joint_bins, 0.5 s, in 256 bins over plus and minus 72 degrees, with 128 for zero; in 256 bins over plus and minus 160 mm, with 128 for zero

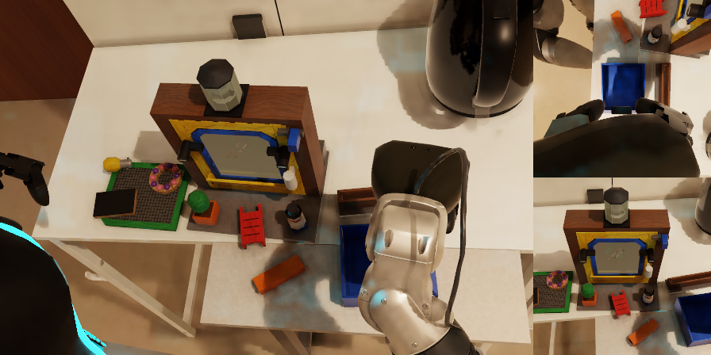R joints -18 -46 12 -41 -63 43 70, 263 -172 169, -7 25 -97, 98 19 -2, 40, tips -31 58 128, -28 105 123, -56 44 54. L joints 24 72 28 -8 -3 -15 -37, 213 270 170, -14 -32 -94, 92 -39 -1, 32, tips 7 67 131, 4 106 135, 43 41 59. Camera 22 -196 708, 44 27 -86, 21 -96 -20

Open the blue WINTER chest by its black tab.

137 135 139 130 120 130 115 133 128 126 128 128 129 128 128 128 128 128 128 128 128 128 128 128 73 128 128 128 128 128 128 128 128 128
